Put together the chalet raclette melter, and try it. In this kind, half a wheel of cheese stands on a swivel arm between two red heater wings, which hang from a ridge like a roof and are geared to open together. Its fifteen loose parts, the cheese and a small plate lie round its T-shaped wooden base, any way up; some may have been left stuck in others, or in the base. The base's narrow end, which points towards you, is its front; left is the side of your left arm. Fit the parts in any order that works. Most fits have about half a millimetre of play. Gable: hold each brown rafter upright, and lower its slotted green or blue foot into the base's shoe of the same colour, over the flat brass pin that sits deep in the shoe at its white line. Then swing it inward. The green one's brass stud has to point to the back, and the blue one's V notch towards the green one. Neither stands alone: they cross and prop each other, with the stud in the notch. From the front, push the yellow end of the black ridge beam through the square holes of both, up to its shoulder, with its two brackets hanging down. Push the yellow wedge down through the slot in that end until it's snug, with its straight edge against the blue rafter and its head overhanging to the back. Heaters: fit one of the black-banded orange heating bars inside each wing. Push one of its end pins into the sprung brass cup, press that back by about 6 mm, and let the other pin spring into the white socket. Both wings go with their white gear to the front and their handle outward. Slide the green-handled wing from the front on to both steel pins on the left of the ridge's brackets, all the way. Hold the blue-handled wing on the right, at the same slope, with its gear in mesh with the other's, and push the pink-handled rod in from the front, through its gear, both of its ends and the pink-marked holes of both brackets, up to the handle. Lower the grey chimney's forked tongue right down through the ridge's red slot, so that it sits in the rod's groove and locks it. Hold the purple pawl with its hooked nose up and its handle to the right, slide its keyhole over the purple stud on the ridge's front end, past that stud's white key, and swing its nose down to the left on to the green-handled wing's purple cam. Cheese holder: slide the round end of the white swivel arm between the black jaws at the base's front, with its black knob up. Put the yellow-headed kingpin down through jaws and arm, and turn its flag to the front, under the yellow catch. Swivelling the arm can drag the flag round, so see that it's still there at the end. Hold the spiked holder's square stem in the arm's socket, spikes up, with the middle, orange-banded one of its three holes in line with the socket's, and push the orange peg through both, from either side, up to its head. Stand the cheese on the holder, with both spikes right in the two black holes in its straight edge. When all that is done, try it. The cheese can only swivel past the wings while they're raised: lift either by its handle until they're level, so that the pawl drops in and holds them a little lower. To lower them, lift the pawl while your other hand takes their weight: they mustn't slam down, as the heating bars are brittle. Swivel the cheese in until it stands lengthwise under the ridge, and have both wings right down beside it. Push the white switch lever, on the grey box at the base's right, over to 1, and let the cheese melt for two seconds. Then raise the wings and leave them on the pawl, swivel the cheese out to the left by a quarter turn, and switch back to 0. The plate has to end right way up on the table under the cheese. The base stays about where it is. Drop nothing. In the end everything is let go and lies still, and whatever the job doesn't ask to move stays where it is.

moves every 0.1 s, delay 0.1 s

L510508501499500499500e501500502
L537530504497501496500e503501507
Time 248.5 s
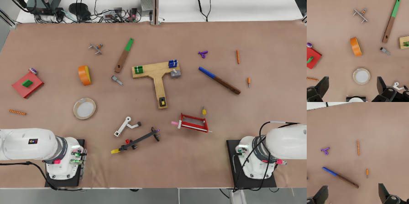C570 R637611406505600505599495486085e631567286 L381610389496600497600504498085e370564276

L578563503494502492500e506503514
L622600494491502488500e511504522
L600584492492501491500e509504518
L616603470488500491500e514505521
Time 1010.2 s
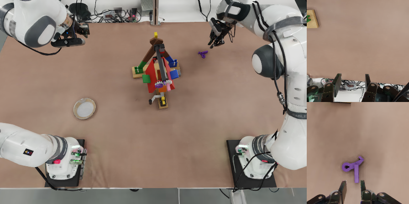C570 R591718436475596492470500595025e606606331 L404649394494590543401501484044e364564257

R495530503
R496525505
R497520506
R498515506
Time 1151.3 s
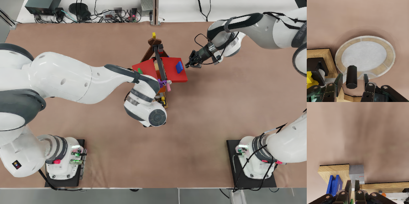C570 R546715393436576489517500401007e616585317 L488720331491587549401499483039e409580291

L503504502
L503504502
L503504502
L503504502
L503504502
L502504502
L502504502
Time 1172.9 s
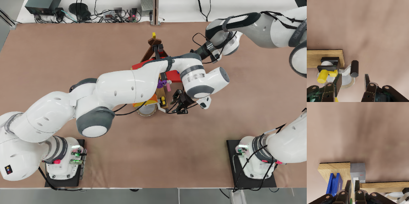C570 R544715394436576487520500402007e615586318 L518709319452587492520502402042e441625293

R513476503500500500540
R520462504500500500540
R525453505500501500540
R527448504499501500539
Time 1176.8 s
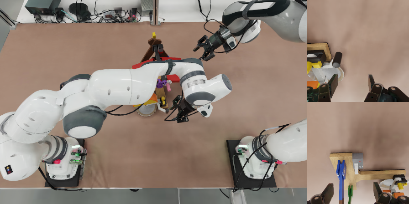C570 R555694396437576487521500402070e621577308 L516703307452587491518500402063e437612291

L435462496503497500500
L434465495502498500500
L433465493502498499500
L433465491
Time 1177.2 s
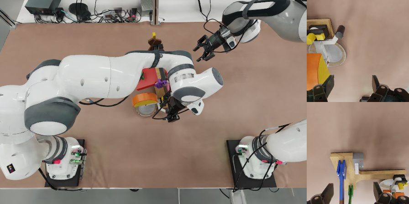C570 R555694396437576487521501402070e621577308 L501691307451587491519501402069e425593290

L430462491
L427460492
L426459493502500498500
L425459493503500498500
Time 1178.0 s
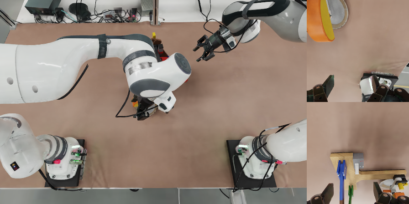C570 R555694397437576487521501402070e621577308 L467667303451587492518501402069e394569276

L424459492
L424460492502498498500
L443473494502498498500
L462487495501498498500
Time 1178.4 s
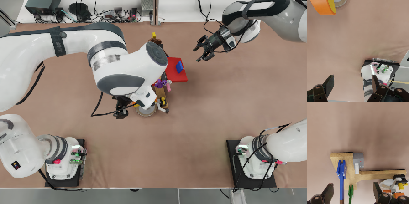C570 R555694397437576487521501402070e621577308 L449653302451587492518502402069e378564265

L477498497
L485505498
L489506499
L491505499
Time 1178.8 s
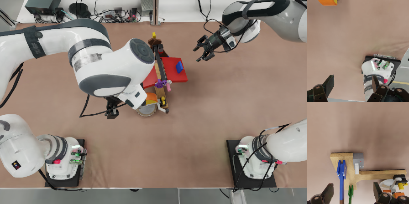C570 R555694397437576487521501402070e621577308 L443650301451587493518503402069e372564260

L492503500
L492503500
L492503500
L492503500
L492503500
L492503500
L493502500
L494501500
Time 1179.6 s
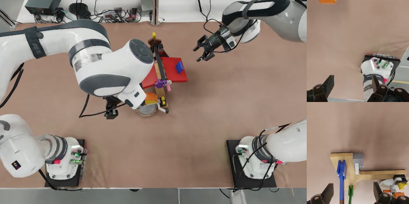C570 R555694397437576487521501402070e621577308 L442651301451587492519502402069e372564260

L497500500
hold
hold
hold
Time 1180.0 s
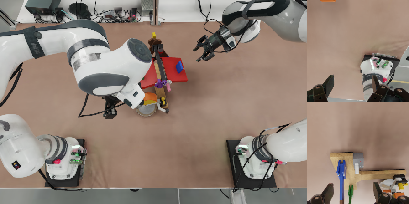C570 R555694396437576487521500402070e621577308 L441652301451587491520501402069e371564260

hold
hold
hold
hold
hold
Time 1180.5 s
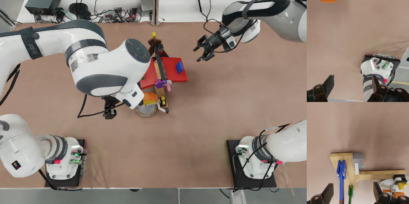C570 R555694396437576487521500402070e621577308 L441651301452587492520502402069e370564259

hold
hold
hold
hold
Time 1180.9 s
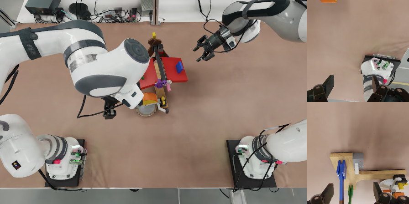C570 R555694396437576487521500402070e621577308 L441651301452588492520502402069e370564259

hold
hold
hold
hold
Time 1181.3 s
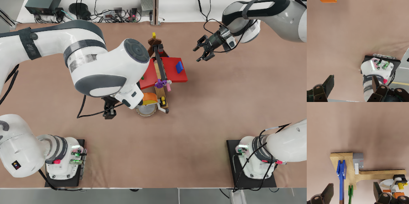C570 R555694396437576487521500402070e621577308 L441651301452588492520502402069e370564259

done
